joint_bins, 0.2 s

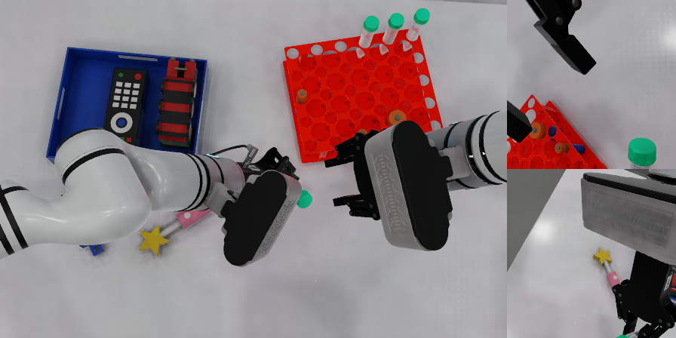R joints 121 64 -53 94 49 40 -145, 349 -66 249, 11 48 -87, 95 21 24, 36. L joints -58 -87 -40 -85 -76 46 -113, 373 -10 136, 20 -52 -83, -74 48 -47, 16. Camera 172 31 932, 27 0 -96, 0 -100 0

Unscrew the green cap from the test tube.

146 130 137 158 159 85 139 144 148 131 106 137 78 129 138 0
